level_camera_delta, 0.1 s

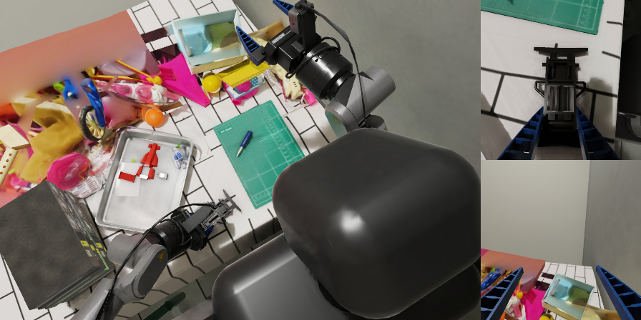R 40 595 486, -65 9 75, 75 1 66, 101. L -102 981 92, 44 82 36, 65 -1 -76, 42. Camera 1004, 0 96 27, 100 0 0

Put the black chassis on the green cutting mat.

R500500500 L508466512501500501458
